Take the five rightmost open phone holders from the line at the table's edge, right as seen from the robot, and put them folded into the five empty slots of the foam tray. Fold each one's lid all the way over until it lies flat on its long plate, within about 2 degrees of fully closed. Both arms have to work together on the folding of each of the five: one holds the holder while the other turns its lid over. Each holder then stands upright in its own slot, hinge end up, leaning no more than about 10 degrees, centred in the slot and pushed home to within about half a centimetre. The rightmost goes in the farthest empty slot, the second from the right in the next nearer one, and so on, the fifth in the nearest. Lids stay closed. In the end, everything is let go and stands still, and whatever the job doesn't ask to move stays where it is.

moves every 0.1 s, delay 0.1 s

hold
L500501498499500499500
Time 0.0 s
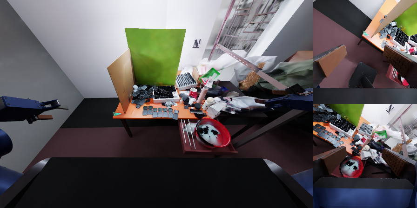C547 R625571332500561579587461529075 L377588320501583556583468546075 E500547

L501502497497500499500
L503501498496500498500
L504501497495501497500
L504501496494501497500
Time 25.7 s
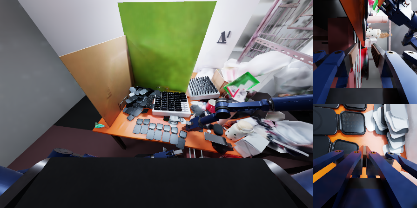C547 R555668338463590522528488595000 L543669294597500522500400500029 E500547

R500502500
hold
hold
hold
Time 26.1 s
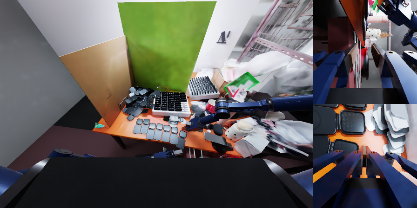C547 R555669338463590522528488595000 L543669294597500522500400500029 E500547

R500499500
R500498499
R501499500
R499499496
R496499492
R495499491
R495499490
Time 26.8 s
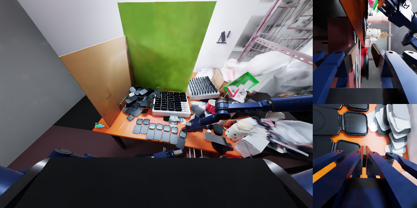C547 R554668336463590522529488595000 L543669294597500522500400500029 E500547

R496499490
R495500490
R497494495
R499487500
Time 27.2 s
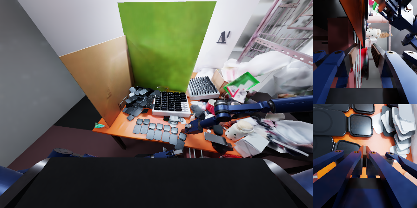C547 R552667331462590522528489595000 L543669294597500522500400500029 E500547

R512478498500497500500
R524471494500495500500
R530469495500496500500
R529469495500495500500
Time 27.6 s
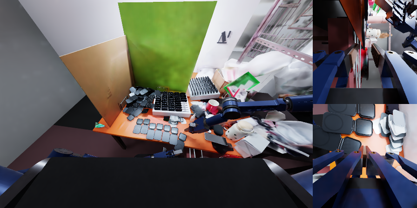C547 R560656329461590519521489597000 L543669294597500522500400500029 E500547

R529469495500496500500
R529469495501496500500
R517483498
R506496501
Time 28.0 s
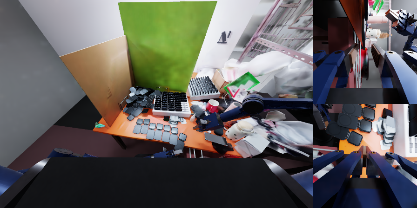C547 R570645327460590517515488598000 L543669294598500522500400500029 E500547

hold
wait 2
R497494500499499501538 L497500504
R495489499499498502538 L495500508
R495489499499498502530 L495500508
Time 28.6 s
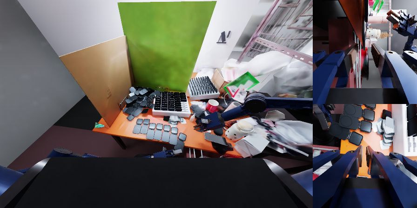C547 R568643327458589515513489599027 L542669296597500522500400500029 E500547

R495489500499498502511 L497500504500500500471
R494488500500498502500 L500500501500500500471
R495489499500498502500 L501499500500500499483
R495489499499498502500
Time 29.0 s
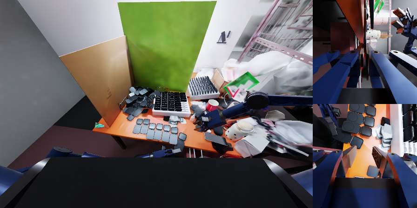C547 R566638326455588513510491599037 L541669297597499522499400500003 E500547

R495488500499498502500
R495489500500498502500
R495489500499498502500
R495488499499497502500
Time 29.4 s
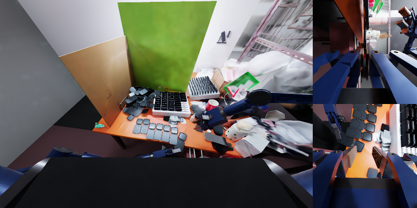C547 R564633325452587510507493599037 L541669297597499522499400500003 E500547

R495490500
R495490500499498502500 L502500499
R494487499499497503500 L504499499
R495489500 L504499499
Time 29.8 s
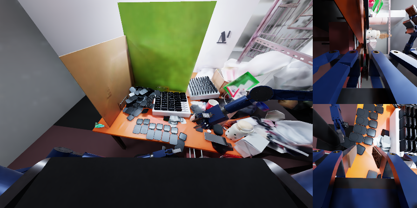C547 R561628325448585507503494600037 L542668297597499522499400500003 E500547

R495489500500498502500 L504499499
R494488499499497503500 L504500500
R495490499 L504500500
R494487499499498502500 L504494499
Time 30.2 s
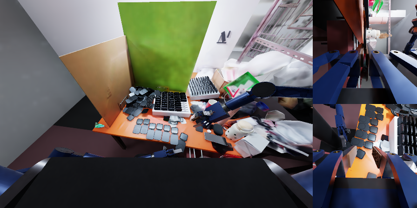C547 R559623325446584505501495600037 L543668296597499522499400500003 E500547

R492484499499496503500 L503489499
R492483499499497503500 L501486501509498500498
R492483499499497503500 L499485503517497500498
R492483500499496503500 L499485502517497500498
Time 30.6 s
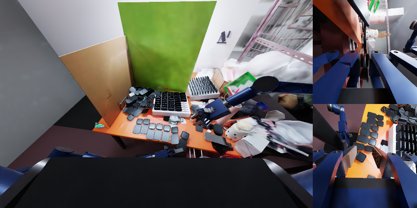C547 R556616324442581500496497600037 L544663297597496524499401486003 E500547

R492483499499497503500 L499485502517497500498
R492483499499497503500 L499484502517497500498
R492483499499496503500 L499485502518496501498
R491483499499497503500 L499485501518496500498
